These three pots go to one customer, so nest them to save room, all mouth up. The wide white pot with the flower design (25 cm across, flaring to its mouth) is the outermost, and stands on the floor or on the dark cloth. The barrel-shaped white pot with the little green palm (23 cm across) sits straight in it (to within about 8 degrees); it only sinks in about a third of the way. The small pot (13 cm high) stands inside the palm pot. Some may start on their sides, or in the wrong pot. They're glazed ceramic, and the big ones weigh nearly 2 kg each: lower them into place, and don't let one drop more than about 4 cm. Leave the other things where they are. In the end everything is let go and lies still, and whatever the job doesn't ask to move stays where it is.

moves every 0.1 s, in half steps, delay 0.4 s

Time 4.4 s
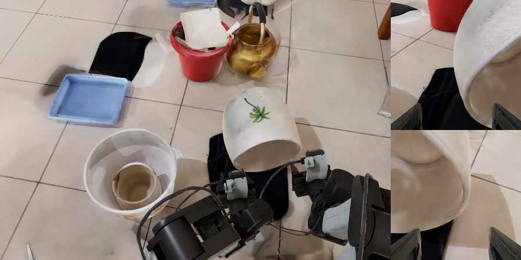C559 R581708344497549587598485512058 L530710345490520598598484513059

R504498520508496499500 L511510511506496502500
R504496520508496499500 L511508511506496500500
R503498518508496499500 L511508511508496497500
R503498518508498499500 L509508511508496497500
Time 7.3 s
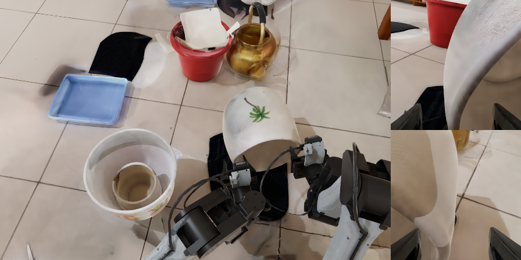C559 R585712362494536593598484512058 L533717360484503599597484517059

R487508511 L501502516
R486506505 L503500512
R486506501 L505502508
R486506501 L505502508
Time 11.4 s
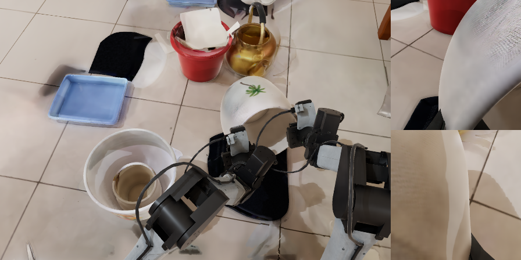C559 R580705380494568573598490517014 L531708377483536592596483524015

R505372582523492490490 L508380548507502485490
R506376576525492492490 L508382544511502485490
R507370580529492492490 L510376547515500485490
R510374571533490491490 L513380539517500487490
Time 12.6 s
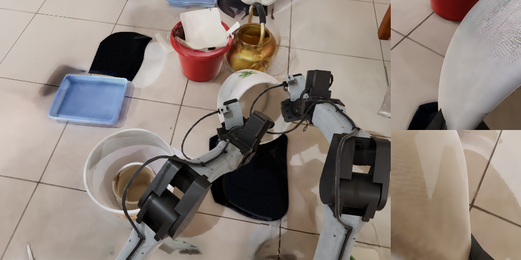C559 R577699391497582557598490519014 L529703387485555582594483529015

R511364565537490491490 L517364539523502486490
R511364565539490491490 L517366537525502486490
R513366559539490491490 L517366533527502488490
R513368557539490491490 L519370531525502488490
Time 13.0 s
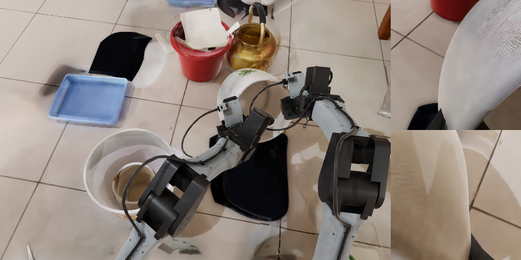C559 R577698393497583555598490520014 L529702388485557581594483529015

R513368557540492493490 L518370529525502488490
R511366561535492491490 L517364535523502488490
R511366561535492491490 L517364535523502488490
R511366561538492493490 L517364535525502488490
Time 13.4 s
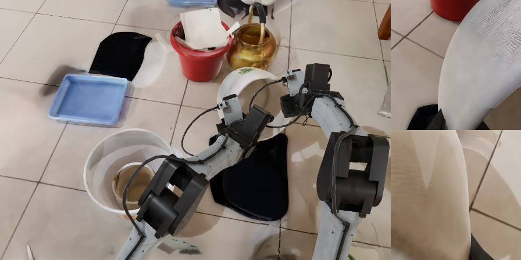C559 R577698393498583556597489520014 L529702389485557581594482530015

R513368557540490493490 L517366531527502490490
R511368559534492493490 L517362535523504490490
R511370559534492493490 L517364535523504490490
R511370559538492493490 L517366533523504490490
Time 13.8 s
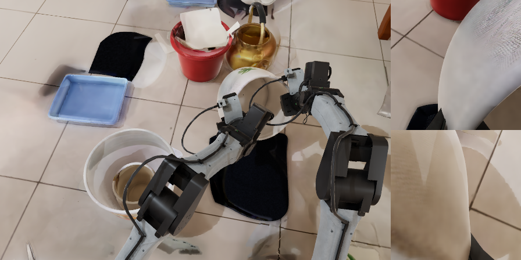C559 R577697394498584555597489520014 L529702390486558580594482530015

R510366549534492493490 L514362527521504490490
R509362541530492494490 L514356521517506491490
R510362543532492493490 L514358523519506490490
R508362550536490493490 L512358527525504492490
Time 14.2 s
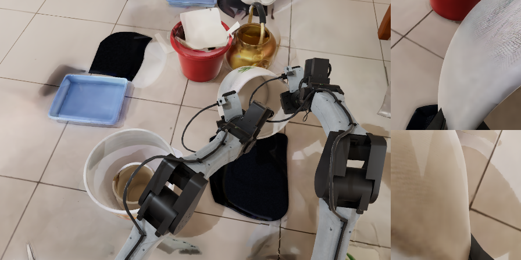C559 R577696395498585553597489520014 L529701390486560579594482531015

R504364552538490495490 L510358529528504494490
R504364552540490497490 L508358529528504494490
R504366552540490497490 L508358527528504496490
R504366552538490497490 L508360527528504496490
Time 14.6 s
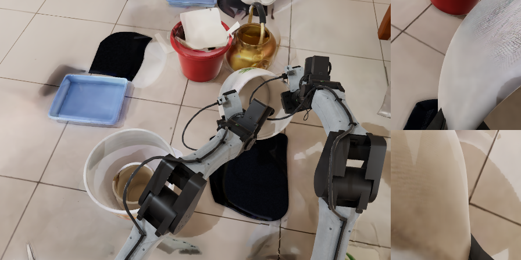C559 R578696394500587549597489520014 L530701390488563577594482530015

R504366552538490497490 L508360527528504496490
R504366552540490497490 L508360527528504496490
R504366550540490497490 L508360527528504496490
R504368550540490497490 L510360527528504496490
R504366550540490497490 L510360527528504496490
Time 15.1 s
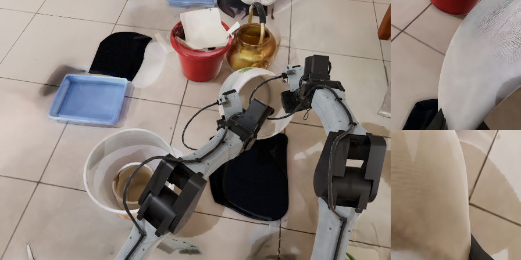C559 R578695394500587549597488520014 L529701390488563577593481531015

R504368550538490497490 L510358527528504496490
R504368550540490497490 L510358527528504496490
R500500500500500500490 L500500500500500500490
hold
R500492504 L500492502
R501494514 L503494510
R501494514 L503494510
R502468528514498501490 L506468520512498497490
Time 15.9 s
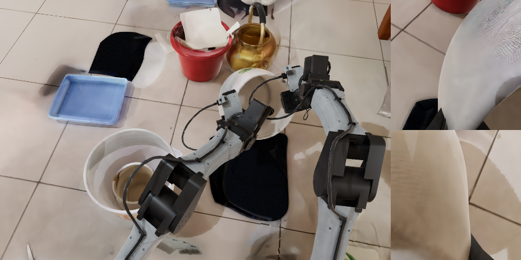C559 R578696394501587548597488520013 L529701389488564576593481531015

R501446540522498500490 L508442527519498492490
R502426550530498500490 L509420533525496490490
R501404558536498499490 L509398539531494487490
R501382562542496501490 L507372542537492485490
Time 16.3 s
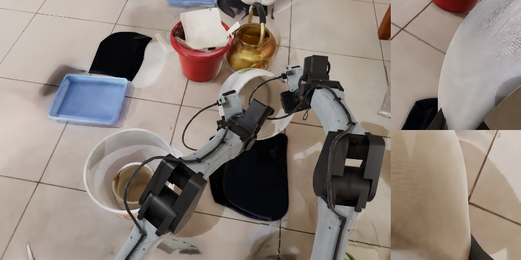C559 R578696394501587549597488519013 L530702390487563576593481531015

R501362566548496500490 L510346543541492483490
R501364560544496500490 L509348539539492485490
R502368554540496501490 L509350533535494487490
R506372548538496501490 L513352531533496487490
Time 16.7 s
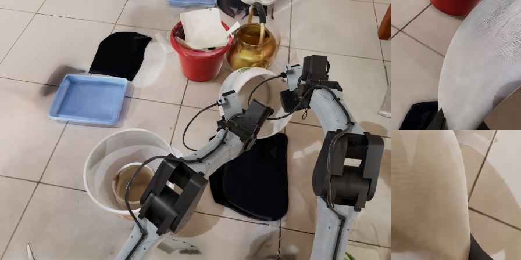C559 R578696396502586552597486519013 L530702391487561578592478532015

R506372548538496501490 L512352529533496487490
R506372546536496501490 L512352529533496487490
R506372546536496501490 L512354529533496487490
R506372548538496501490 L512354529533496487490
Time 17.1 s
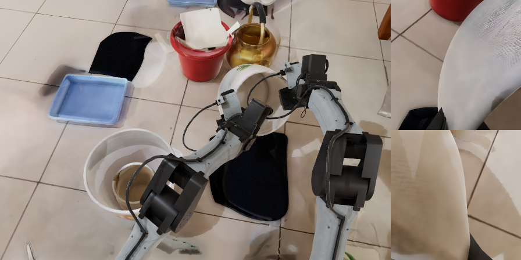C559 R577695398502584554597485519012 L529702393486559579592477533015

R506378544534496501490 L512358527529498488490
R507394532528498502490 L514374519523500488490
R510408523524500498490 L517388513519504486490
R512414519522500498490 L519396510517504487490
R511416517522500498490 L519398510517504487490
R511416517520500498490 L519396510517504487490
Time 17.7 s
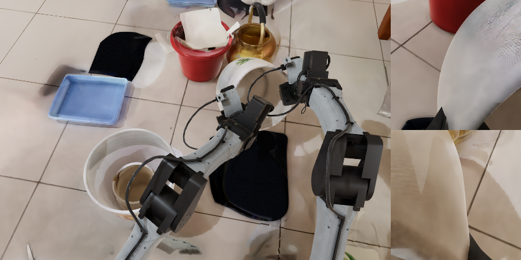C559 R576691402500580560597486519012 L528696395484554583591475534015

R511416517520500498490 L519396510517504487490
R511412511518502499490 L517394507515506487490
R511410507518502499490 L516392503513506487490
R508408495514504497490 L513390493509508487490
R507404485510506497490 L511386487507510485490
R504398472506508498490 L508380475503512486490
R499394464504508498490 L503378468501514486490
R492404448498510498490 L496382454497514486490
R487418435494512498490 L494392446491516487490
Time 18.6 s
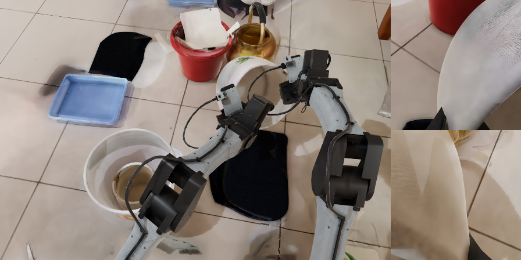C559 R577690401501581558597486518012 L529696394485556582591476533015

R486442421486514499490 L495406440487518487490
R487464411478514500490 L495416436485520487490
R484480403474514500490 L492430432481520488490
R480492399470514502490 L492436430481522490490
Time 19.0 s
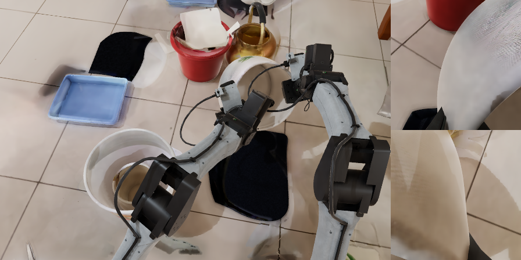C559 R576682394505584554598485515012 L528688389490560579592476531015

R482492423478510502490 L494440450489516489490
R482494423478508502490 L492444450487516491490
R477498412474508504490 L489448443485516493490
R477498412474508504490 L489450443485516493490
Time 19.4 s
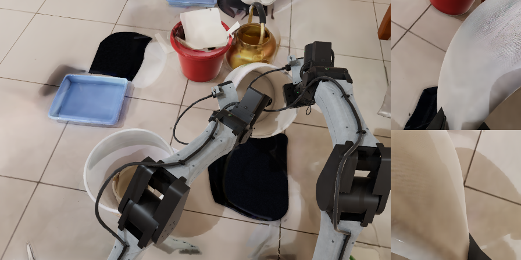C559 R574679381510591541599486509011 L526685379496571570594479527015

R474502408472506504490 L487462439482516495490
R474506404470506504490 L485472437478516496490
R474508404468506505490 L483478435478516498490
R472506408470504502490 L483482437478516498490
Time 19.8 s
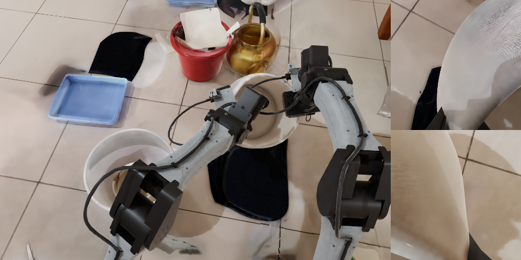C559 R573679371511595528599487505011 L525685371500580560595482524015

R475502418474502502490 L483482443482514497490
R476498422476502504490 L482482447482514499490
R476496428478502504490 L482482451484514499490
R479494442482500503490 L485482463490512499490
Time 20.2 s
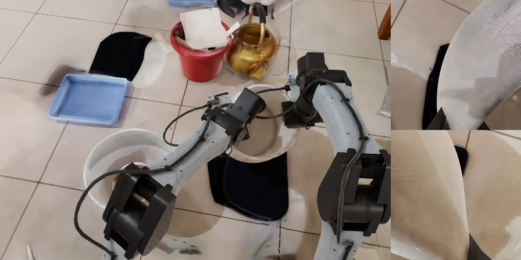C559 R571681361512598514599488502011 L523686363502587549597486522015

R479492445484500503490 L483484465490512501490
R479494445484500503490 L483486463490512501490
R479494442484500505490 L483486461488512501490
R479494442484500505490 L481488459488512503490
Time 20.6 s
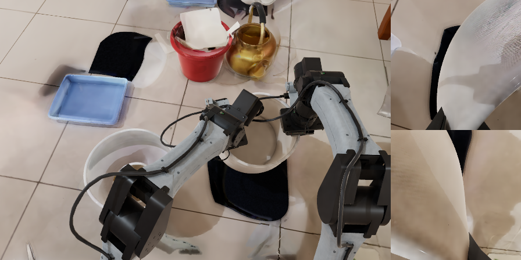C559 R570681356512599508599488501011 L522687359502590543597488521015

R479494440482500505490 L480490457486512503490
R479492442482500503490 L480492457486512503490
R482490447484500503490 L483490463488512503490
R482490453488498503490 L483490469492512503490
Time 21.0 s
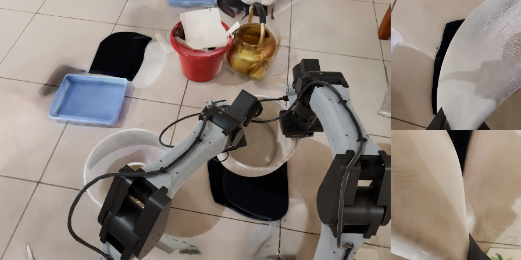C559 R570681354511599504599489501011 L521687357502592540597489520015

R484490457490498503490 L486490473492510503490
R485490459490498503490 L486490473494510502490
R485490459490498503490 L486490473494510502490
R485490459490498503490 L486490473494510502490
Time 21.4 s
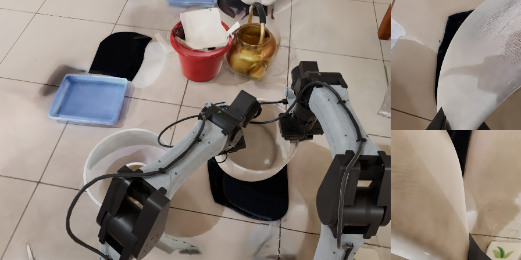C559 R569681352511599501599489500011 L521687355502593538597490520015

R487490465492498503490 L488492479494510500490
R492496477494496502490 L493498487496508500490
R495502486494496502490 L496504494498506500490
R497506492494494502490 L498508498
R498506494496494502490 L498508500
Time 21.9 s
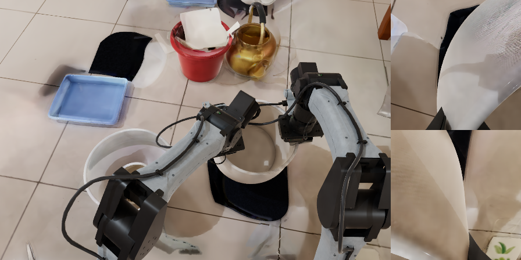C559 R568679348511599499599489499011 L520685352503593536598490518015

R498506496496494502490 L498508500
R498506496496494502490 L498508500
R498506498496494504490 L498506500
R498506498496494504490 L498506500
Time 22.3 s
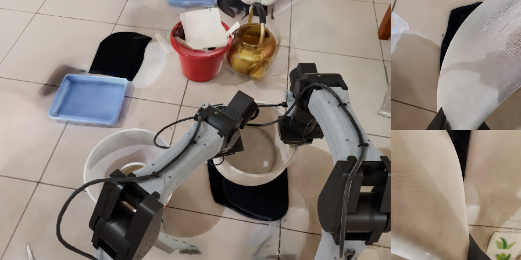C559 R567679348511599499599489499011 L519685352503593535598490518015

R498506498496494504490 L498506500
R498506498498494504490 L498506500
R498506498498494504490 L498506500
R498506496496494504490 L498506500
R498504498496494504490 L498504502
R498502498498494504490 L500504502
R498502502498494504490 L500504502
R498502500498494504490 L498504502
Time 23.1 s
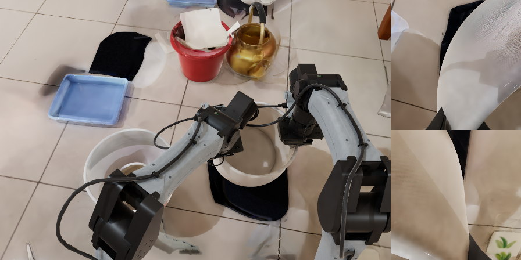C559 R567679347511599498599489498011 L519685351503594535598490518015

R498502500498494504490 L500504502
R498502502498494504490 L498504502
R498502502498494504490 L498504502
R497516486488494505490 L497516486490504503490
R496528472478494504490 L496528470480504504490
R493540458470494504490 L495538458470504502490
R492552456466494507490 L494548452466502503490
R493568458464492507490 L492562454464502505490
R493576462464492507490 L495570458464500505490
R498574470468492505490 L497570466468502505490
R502578476472492504490 L502578472472502502490
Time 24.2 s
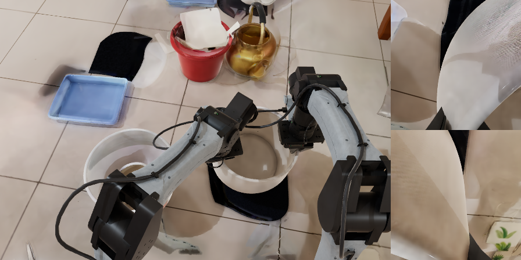C559 R567680341510599487599489499012 L519687345504597525598491517015

R504576478476492502490 L504578476476502502490
R504574480478492502490 L502578478478500502490
R504572480478492502490 L504576480478500502490
R507568481478492502490 L504570480480500502490
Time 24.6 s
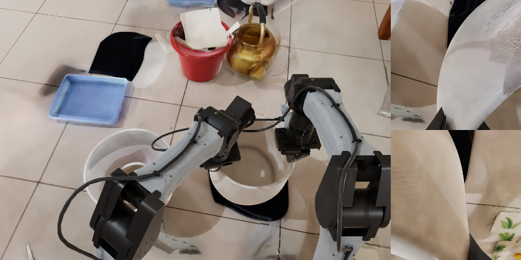C559 R566684339509598480600491500012 L517690342502598518598494518015

R507566481480492502490 L505570482480500502490
R507564483480492502490 L505570484482500499490
R507566483480492502490 L505570484482500499490
R507564485482492501490 L505570484482500499490
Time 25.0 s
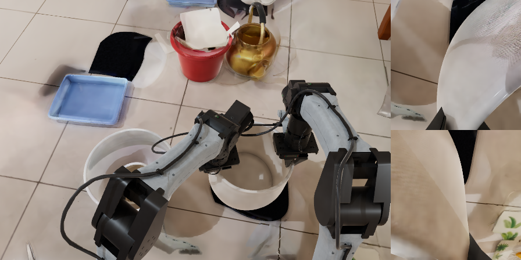C559 R565688338508597478600492500012 L517694341502599515598496518015

R505560484482494501490 L504564480482500501490
R505554482480494502490 L502558480482500501490
R507550481482494501490 L502554480482500501490
R507550483482494501490 L505554482482500501490
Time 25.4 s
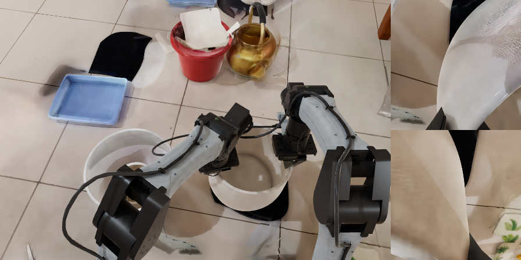C559 R565691338508597478600491500012 L517696341502599516598495518015

R507550483482494501490 L505554482482500501490
R507548483482494501490 L505552482482500501490
R507548483482494501490 L505552482482500501490
R507548483482494501490 L505552482482500501490
R507548483482494501490 L505552482482500501490
R507548483482494501490 L505552482482500501490
R507548483482494501490 L505552482482500501490
R507548483482494501490 L505552482482500501490
R507548483482494501490 L505552482482500501490
R500500500500500500490 L500500500500500500490
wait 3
R500508498496500500490 L500510498496500500490
R500516498 L500516498
R502520498492500499490 L500522496492500501490
R502526496490500499490 L500528496490500499490
R502526496490500499490 L502528494490500499490
R502532496488500499490 L502532494488500499490
R502536494486500499490 L501538492486500499490
R503540494484500499490 L503542492484500499490
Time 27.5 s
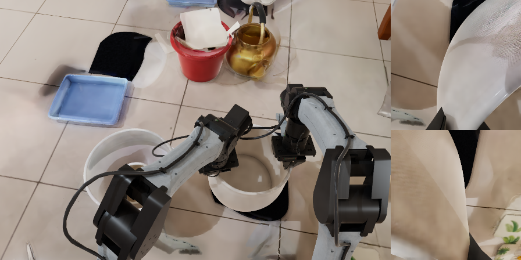C559 R565691338508597478600492500012 L517697341502599516598495518015

R503546494482498499490 L503548490482498499490
R503546494484498499490 L503546492482498499490
R504542496484498499490 L503544492484498499490
R504536496486498499490 L505538492486498499490
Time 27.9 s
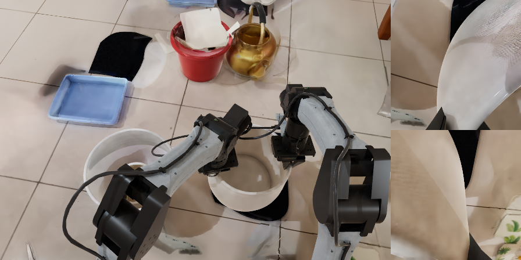C559 R565691338508597478600491499012 L517697342502599516598495517015

R504534496486498499490 L503536492486498499490
R504534496486498499490 L503536492486498499490
R504536496486498499490 L505536492486498499490
R504536496486498499490 L505536492486498499490
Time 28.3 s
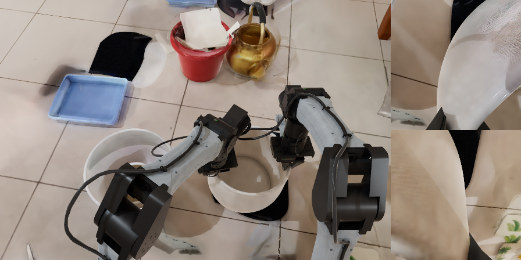C559 R565693338508597476600491500012 L516698341502599514598495517015

R504534496486498499490 L505536492486498499490
R504534496486498499490 L503536492486498499490
R504534496486498499490 L505536492486498499490
R504534496486498499490 L505536492486498499490
R504534498486498499490 L503536494486498499490
R504536496486498499490 L505536494486498499490
R502516498488498499540 L502518496486498499531
R502498498486498499540 L500498498486498499531
R504506498488504495533 L502502498488494499522
R509528491487512489508 L502520494488486501500
R513522487485514485500 L499500486486482505500
R515502487487516485500 L497468482486478505500
R515480493493518485500 L491434489490482505500
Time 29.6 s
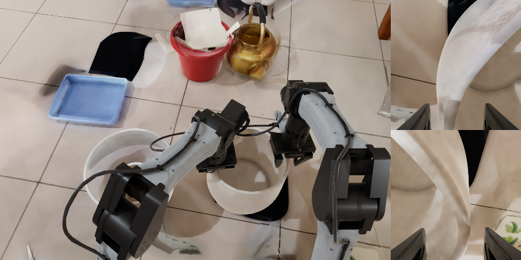C559 R563687339504597477600498507056 L517693343506599514599493509045

R516468495499518484500 L487416493494488502500
R518460497501518484500 L470450500496502504500
R522460496501518484500 L457492510498516504500
R528482496505516486500 L440532507495526510500
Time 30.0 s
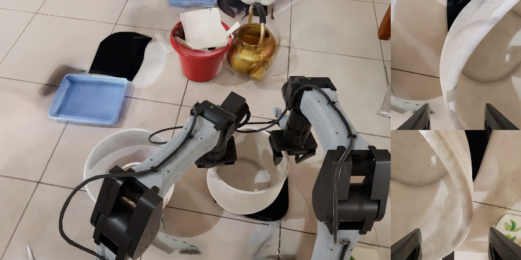C559 R563683339503597477600499508057 L516684340505599511600494507045

R534502495507516487500 L436556501491532515500
R537522489509516489500 L438562499489534515500
R537538483505516492500 L440560499489536513500
R536550479502514494500 L440556499489538511500
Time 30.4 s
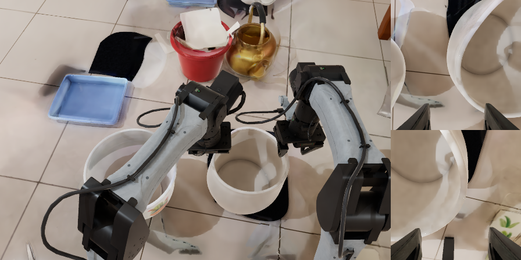C559 R564669339503599489600498509057 L508669343509598518599493489045

R536554479502514496500 L442556497489538511500
R538556479502514496500 L444556497489538511500
R538556477502514498500 L444558497489538509500
R534556479502514500500 L444558499489540509500
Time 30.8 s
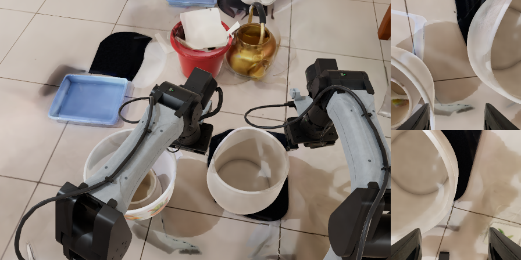C559 R568665338501600507599498510057 L498670344510597520593499463045

R532560479502514502500 L444558499489540509500
R530562479502514502500 L446558498487540507500
R528562478500514504500 L448560496487540507500
R526562480500514506500 L448564496486540505500
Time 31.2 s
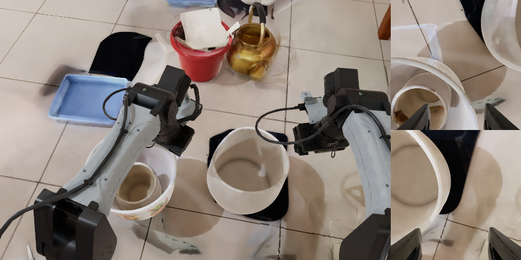C559 R573665337500597523599497512057 L487670345511597523579505439045

R527564482501514508500 L450566496486540505500
R524566480501514510500 L450570496486540503500
R524568480501514510500 L450574496486540503500
R522568480499514512500 L454582496486540501500
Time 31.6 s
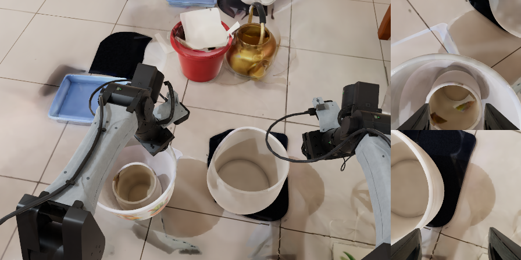C559 R577665336498593537599496514057 L477671346513596523562511422045

R521570482497514514500 L459584495484536499500
R515570485491516515500 L473580490482526497500
R511572485487516515500 L483584489480516498500
R511572487485516515500 L491590489478508496500
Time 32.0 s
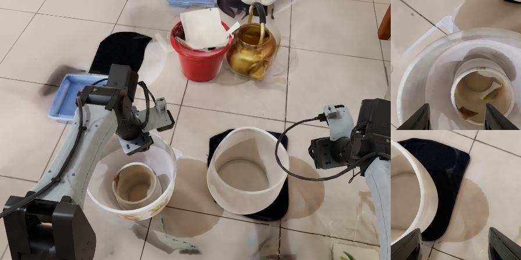C559 R581665335496586552598495516057 L466674348515596524537517409045

R511572487483518515500 L493590487476502496500
R511572489481518514500 L495590486473496494500
R511572489481520514500 L497590486473492494500
R511572489481520514500 L499590486471490492500
